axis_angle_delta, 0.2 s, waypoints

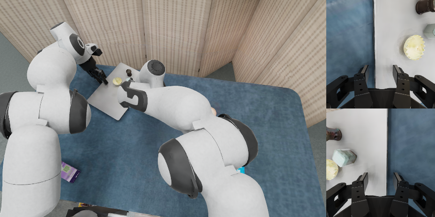R 634 178 30, 15 37 -92, -34 -85 -40, 46. L 674 379 30, -16 -37 -91, -33 -85 40, 44. Camera 153 -42 897, 43 7 -90, 17 -99 0

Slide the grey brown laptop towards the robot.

right position: 0.1 0.0 0.2; rotation: 0.75 -0.20 0.63 0.3; gripper: 4.6
left rotation: 0.72 0.04 -0.69 0.1; gripper: 4.4
